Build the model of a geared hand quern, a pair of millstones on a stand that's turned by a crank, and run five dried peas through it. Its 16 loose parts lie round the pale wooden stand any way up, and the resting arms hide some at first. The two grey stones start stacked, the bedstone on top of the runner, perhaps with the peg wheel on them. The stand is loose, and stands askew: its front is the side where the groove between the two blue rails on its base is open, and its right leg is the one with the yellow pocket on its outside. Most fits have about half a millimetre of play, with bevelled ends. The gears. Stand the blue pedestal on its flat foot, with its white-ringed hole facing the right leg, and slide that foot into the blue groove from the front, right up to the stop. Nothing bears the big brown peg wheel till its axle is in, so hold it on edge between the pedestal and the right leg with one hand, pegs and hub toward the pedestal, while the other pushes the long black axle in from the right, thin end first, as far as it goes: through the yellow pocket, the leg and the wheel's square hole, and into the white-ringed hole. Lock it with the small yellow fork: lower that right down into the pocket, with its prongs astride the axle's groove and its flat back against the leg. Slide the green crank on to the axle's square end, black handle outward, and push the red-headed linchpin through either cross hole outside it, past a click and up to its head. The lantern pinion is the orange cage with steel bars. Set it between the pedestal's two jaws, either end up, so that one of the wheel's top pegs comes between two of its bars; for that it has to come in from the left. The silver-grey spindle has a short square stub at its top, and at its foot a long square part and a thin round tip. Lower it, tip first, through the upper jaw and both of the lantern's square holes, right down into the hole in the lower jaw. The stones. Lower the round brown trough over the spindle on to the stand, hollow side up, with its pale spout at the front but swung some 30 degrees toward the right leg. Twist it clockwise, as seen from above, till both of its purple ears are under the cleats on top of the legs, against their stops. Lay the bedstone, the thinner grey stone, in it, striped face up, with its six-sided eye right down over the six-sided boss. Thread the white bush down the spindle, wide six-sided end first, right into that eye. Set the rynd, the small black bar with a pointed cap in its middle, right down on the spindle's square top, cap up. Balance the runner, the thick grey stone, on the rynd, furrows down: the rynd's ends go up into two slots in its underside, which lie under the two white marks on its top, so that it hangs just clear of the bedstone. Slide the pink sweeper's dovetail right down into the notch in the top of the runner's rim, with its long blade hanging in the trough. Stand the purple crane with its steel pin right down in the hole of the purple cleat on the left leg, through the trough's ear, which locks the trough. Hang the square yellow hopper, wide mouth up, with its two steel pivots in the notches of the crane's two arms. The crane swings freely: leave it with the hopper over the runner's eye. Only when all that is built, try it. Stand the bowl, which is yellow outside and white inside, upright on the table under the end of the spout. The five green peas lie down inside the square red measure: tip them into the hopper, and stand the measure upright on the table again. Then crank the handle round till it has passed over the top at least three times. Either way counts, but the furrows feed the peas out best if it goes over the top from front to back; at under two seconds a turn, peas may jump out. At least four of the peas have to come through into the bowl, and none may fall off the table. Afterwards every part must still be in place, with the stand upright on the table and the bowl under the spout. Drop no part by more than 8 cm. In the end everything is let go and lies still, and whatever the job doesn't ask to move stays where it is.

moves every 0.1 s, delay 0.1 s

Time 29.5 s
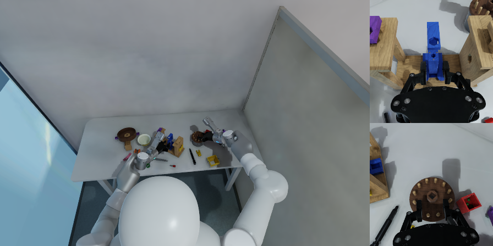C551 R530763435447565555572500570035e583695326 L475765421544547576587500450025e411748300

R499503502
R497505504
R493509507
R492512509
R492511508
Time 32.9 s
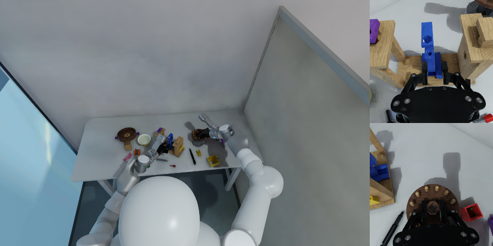C551 R524757432448572545565499576020e580688328 L476761416543539582585514449020e408749294

R485481451489480485490 L526493454525509512500
R484481448488479484490 L529493456527510512500
R484482450489480485490 L531495458527510512500
R485483453489482485490e489475501 L532495460527510512500
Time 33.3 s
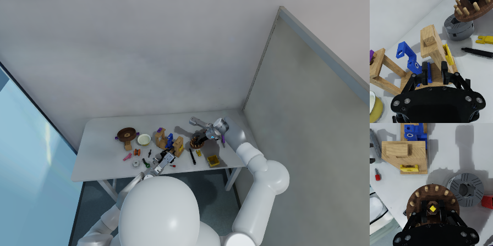C551 R518749408459590515538502592020e578675328 L489755397549510586571553454020e401751284

R491489466492487489490e490484502 L534494463527510512500
R491492478496491494490 L535494466528510511500
R498498490498496496490 L536494473526510511500
R498500496 L537494479524509511500
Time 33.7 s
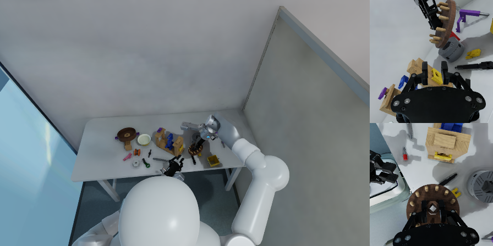C551 R516746401466594506528505596020e576670328 L502752386560489580555578469020e400751284

L531492488518506507500
L523496495512504505500
L512497499506502502500
L505499499
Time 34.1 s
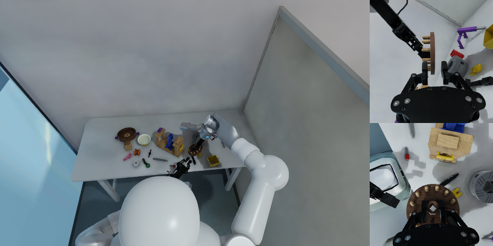C551 R516746401466594505529505596020e575670328 L511750383565479573547586483020e403751288

L502500499
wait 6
L502499502
L504498505
L507497508
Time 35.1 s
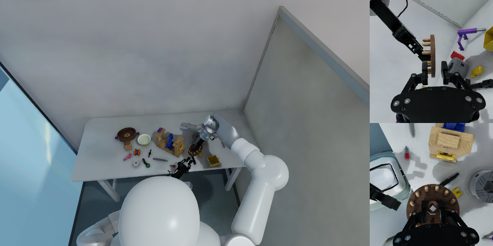C551 R516746400466594505528505596020e575670328 L512749384566479573547586482020e405751290

L507497508
L506497507
L504498505
L504498505
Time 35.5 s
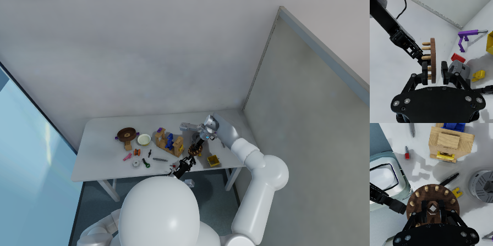C551 R516746400466594505528505596020e575670328 L514749387566479572547586482020e407751291

L504498506
L504497506
L503498504
L502499503
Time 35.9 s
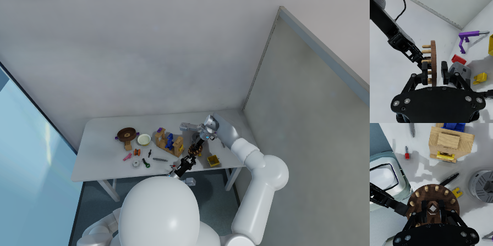C551 R516746400466594505528505596020e575670328 L516748388566479572547586482020e408751293

L501499503
L501499503500500500480
L500499502500500500480
L499500501500500500490
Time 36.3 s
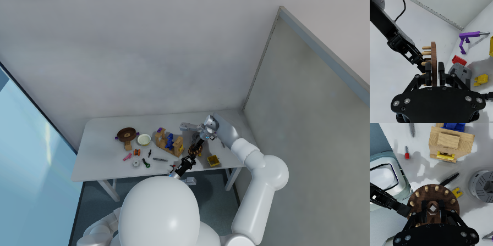C551 R516746400466594505528505596020e575670328 L517748389566479572547586482007e409751293

L499500501500500500494
L499500501500500500494
L499500501500500500494
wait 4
R500500500500500500514
R500500500500500500508
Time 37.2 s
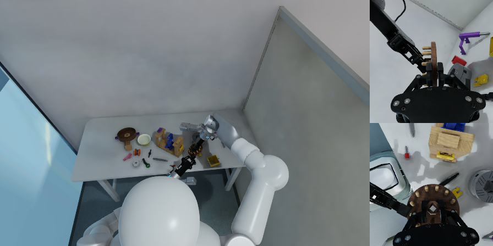C551 R516746400467594505529505596021e575670328 L517748389566479572547586482007e409751293

R500500500500500500506
hold
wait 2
R502496500
R503492500
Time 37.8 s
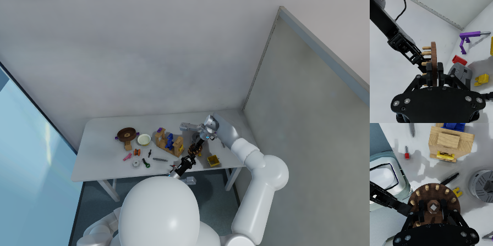C551 R516746400466594505528505596028e576669328 L516748389566479572547586482007e409751293

R507485505502501504500
R511479509503502507500
R512482523506506514500 L494501498496501499494
R511488536509508521500 L488502497492501498494
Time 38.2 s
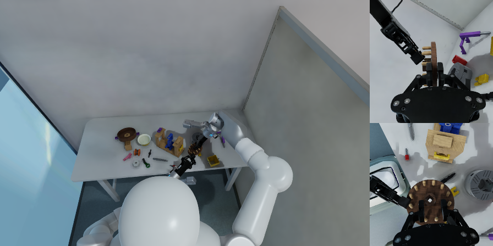C551 R518739405456589510530504595028e579670326 L516748389566480572547586480007e407751292

R513498531507508518500 L475503495485501494494
R510502523504506513500 L465505493478500491494
R503500512502503507500 L458509493475497490494
R503502504 L457511492474495489494
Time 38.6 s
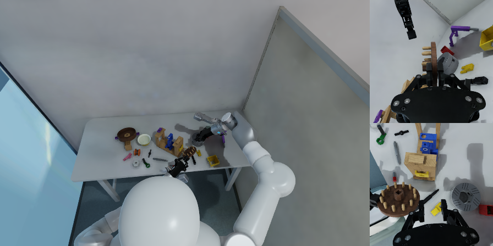C551 R521738414441578520537505593028e583676325 L503751386564494577558570457007e399750285

L458514495474493487494
L459515498476491486494
L459515505476489486494
L459514511476489485494
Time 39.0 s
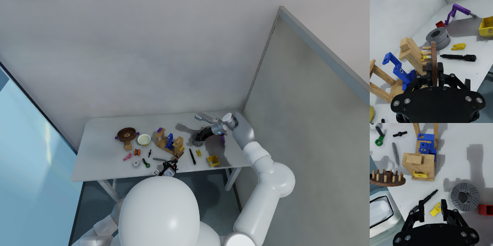C551 R521738415440578520537504593028e583677325 L484758386553514583578531445007e394750274

L461508519479490485494
L461506524481491486494
L471501522487494490494
L480500518492496494494
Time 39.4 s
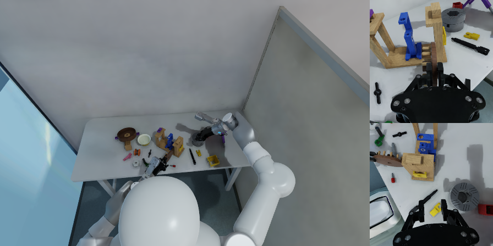C551 R521738415440578520537504593028e583677325 L472761393548525584586505449007e394751272

L492498510497498496494
L497498504
hold
hold
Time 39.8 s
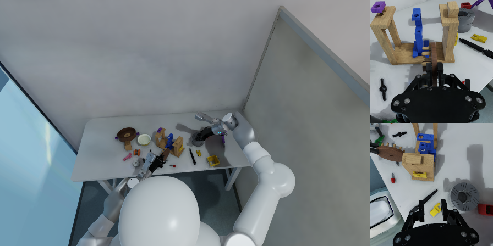C551 R521738415440578520538504593028e583677325 L469761395548525584587501450007e394751273

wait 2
L501499501
L502499502499501500494
L504499506
L505499510
L508499512
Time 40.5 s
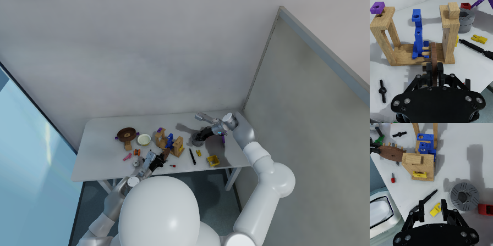C551 R521738415440578520538504593028e583677325 L471760398548526584587500450007e396751276

L509500513500500499494
L510499513
L510500513
L510499514
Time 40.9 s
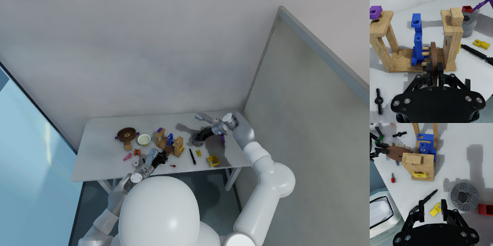C551 R521738415440578520538504593028e583677325 L474761404548525584587499450007e400752280

L510500514
L510499514
L510499514
L510499514
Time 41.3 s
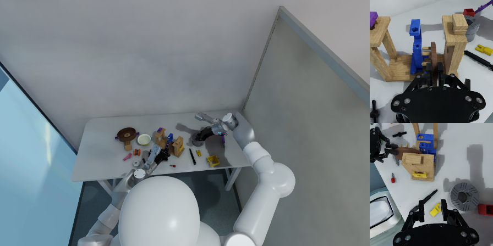C551 R521738415440578520538504593028e583677325 L477761409548526584587499450007e403752285

L509499512
L506499508
L505499506
L505500506
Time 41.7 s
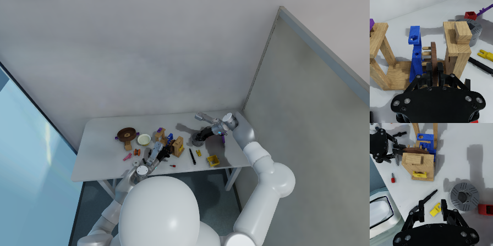C551 R521738415440578520538504593028e583677325 L479761413548526584587499450007e406752289

L505499507
L504499505
L503499505
L503500506
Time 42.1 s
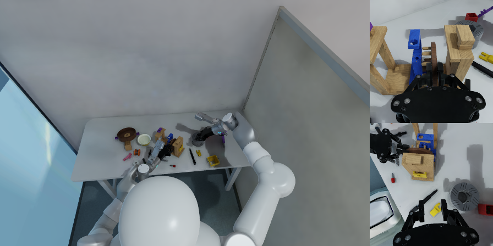C551 R521738415440578520538504593028e583677325 L480761415548525584587499450007e407751291

L502500504
L502500502
L502500502
L502499501
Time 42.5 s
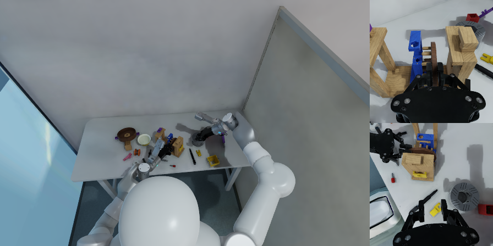C551 R521738415440578520538504593028e584677325 L480761416548525584587499450007e408751292

hold
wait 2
R500505497499503499500
R500510494498507498500
R499521488496514496500
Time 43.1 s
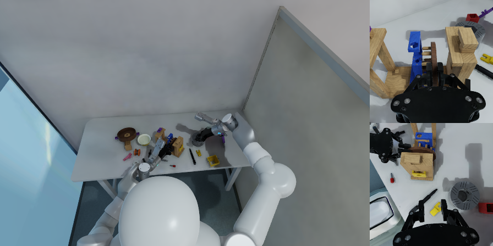C551 R522742414445579525546505589028e586678324 L481761416549525584587499450007e408751292

R498529483494519495500
R496533478493519495500
R496532479494518495500
R495531480494518495500
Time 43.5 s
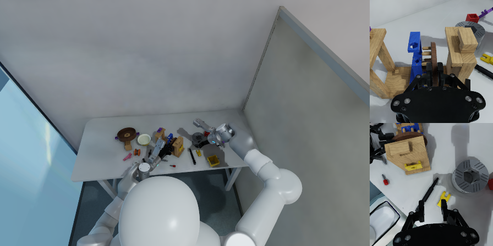C551 R522754407460586532571507570028e590683321 L481761416549525584587499450007e408751292

R496531481494518495500
R496531481494518495500
R497532481493518495500
R496532480493518495500
